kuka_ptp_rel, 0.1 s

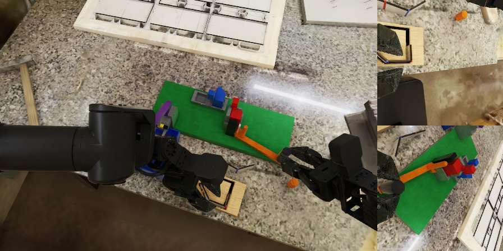R joints -18 -50 26 -121 -48 53 7, 479 -131 92, 52 54 -66, 71 -70 -1, 22. L joints -68 54 -87 -126 40 44 -34, 321 20 73, -8 -57 -82, -99 12 1, 22. Camera 168 42 796, 41 12 -90, 27 -96 0

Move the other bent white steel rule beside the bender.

R: GRIP(0.0)
L: PTP_REL {A1 -1.95, A2 -1.39, A3 -0.27, A4 3.30, A5 -1.99, A6 -0.96, A7 -4.12}
L: GRIP(31.8)
